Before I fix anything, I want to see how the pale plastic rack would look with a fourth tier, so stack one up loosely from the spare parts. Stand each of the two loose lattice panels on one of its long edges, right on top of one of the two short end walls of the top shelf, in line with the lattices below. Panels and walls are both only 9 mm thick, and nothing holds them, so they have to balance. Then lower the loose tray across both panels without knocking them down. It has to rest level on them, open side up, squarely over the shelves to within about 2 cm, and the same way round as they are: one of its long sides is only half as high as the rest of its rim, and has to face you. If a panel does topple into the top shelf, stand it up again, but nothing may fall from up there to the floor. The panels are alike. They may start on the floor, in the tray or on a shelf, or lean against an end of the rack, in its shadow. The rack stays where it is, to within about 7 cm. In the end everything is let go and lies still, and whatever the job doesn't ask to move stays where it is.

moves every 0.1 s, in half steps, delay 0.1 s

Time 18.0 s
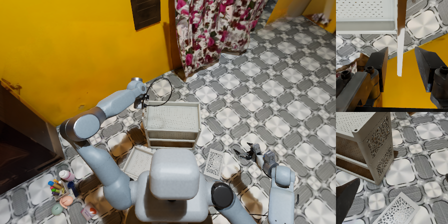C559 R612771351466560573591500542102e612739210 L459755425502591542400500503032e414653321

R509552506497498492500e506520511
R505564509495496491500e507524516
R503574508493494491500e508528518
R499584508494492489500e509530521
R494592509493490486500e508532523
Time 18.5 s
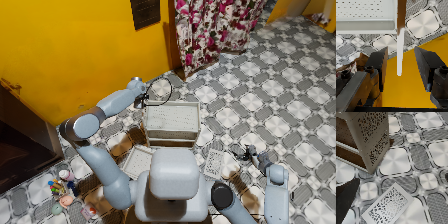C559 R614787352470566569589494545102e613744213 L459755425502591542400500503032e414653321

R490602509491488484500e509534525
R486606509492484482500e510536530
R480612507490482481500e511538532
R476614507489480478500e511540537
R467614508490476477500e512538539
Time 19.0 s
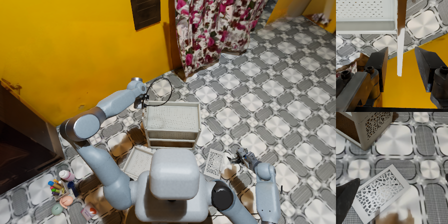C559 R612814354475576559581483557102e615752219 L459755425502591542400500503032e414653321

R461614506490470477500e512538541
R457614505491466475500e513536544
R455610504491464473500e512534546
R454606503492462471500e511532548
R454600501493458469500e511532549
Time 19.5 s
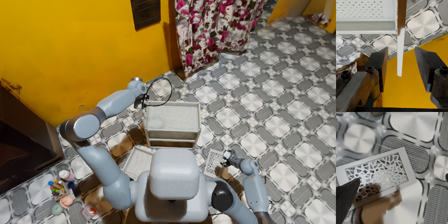C559 R604842354481587546555470578102e618761230 L459755425502591542400500503032e414653321

R454594501493454469500e512528550
R454588501494452467500e513526553
R459582501496450466500e512522552
R460574499498448467500e512518550
R466568499496448466500e512516552
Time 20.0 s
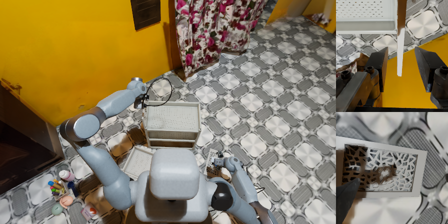C559 R595865354492593537508464593102e620768242 L459755425502591542400500503032e414653321

R469560503499448465500e512514552
R474552505499446465500e510510551
R478548502498446467500e511508549
R485540505500448468500e509504547
R487536506502450468500e511502543
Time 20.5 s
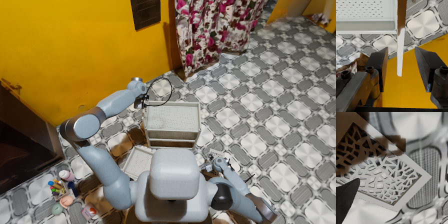C559 R590878355505593536454470583102e623771254 L459755425502591542400500503032e414653321

R489530506502452468500e509502542
R490526504501456470500e508500540
R494522504500458474500e508498535
R496518505501462477500e507496531
R500514506503466477500e506496528
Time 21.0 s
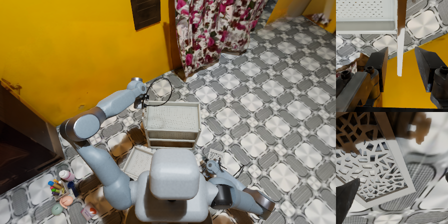C559 R588885357514590542419486557102e625771264 L459755425502591542400500503032e414653321

R499512504502470479500e505496526
R499510502500474483500e505496521
R501506503501480487500e504496517
R503504503499486491500e502498512
R502502501500492494500e502500507
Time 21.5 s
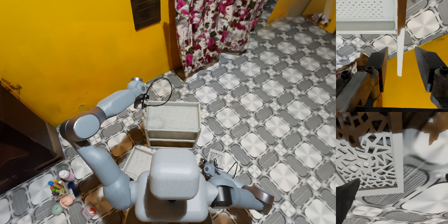C559 R588887358517587547407499536102e626770269 L459755425502591542400501503032e414653321

Re500500504
hold
hold
R504500501
R504500501
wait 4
R500508500500500500460
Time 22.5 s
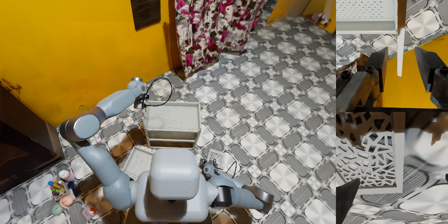C559 R588887358518586547406500534102e626770270 L459755425502591542400501503032e414653321

R500516500500500500460
R496520499499500502460
R496520499499500502460
R497512501500500500462
R496512500500500500473
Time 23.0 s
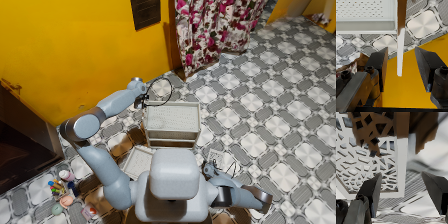C559 R589890358518586547406501534044e625771270 L459755425502591542400501503032e414653321

R494514500499500502487
R494514498
R496512500
R496512500
R496512500
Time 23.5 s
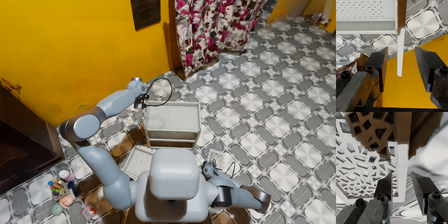C559 R589893358518586547406501534025e624773270 L459755425502591542400501503032e414653321

R496512499
R494510500
R494510500
R494510500
R496510500
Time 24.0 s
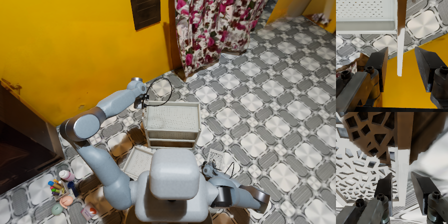C559 R589896358518586547406501534025e623774270 L459755425502591542400501503032e414653321

R496510500
R496510500
R494510500
R494510500
R494506500
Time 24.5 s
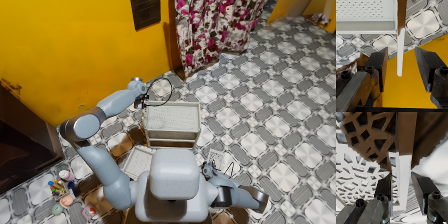C559 R589898358518586547406501534025e622775270 L459755425502591542400501503032e414653321

R496504500
R496502500
R494500500
R494500500
R494500500
R496500500
hold
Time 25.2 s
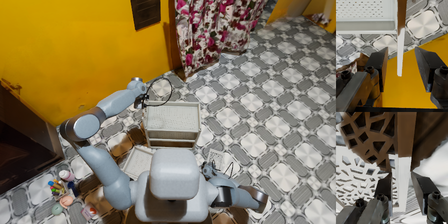C559 R588898358518586547406500534025e622776270 L459755425502591542400501503032e414653321

hold
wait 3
R500500500500500500475
R500500500500500500475
R500500500500500500484
R500500500500500500486
